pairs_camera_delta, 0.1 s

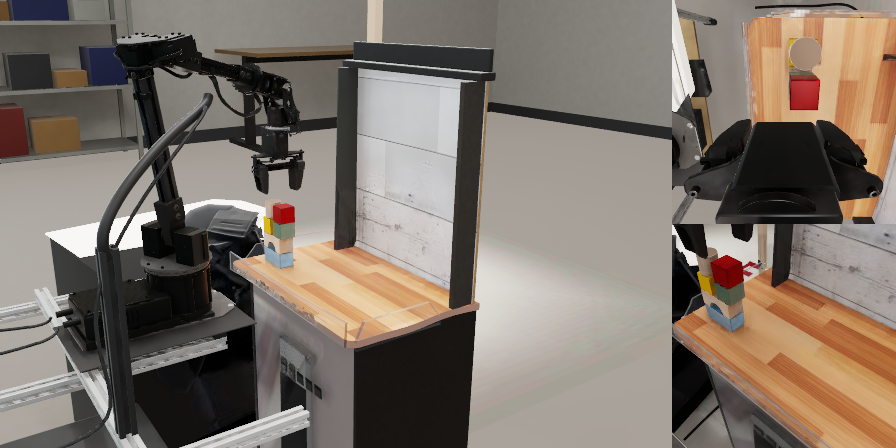R -99 -70 1168, -1 96 29, 83 -15 53, 55. Camera 445, 0 -95 -30

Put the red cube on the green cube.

done
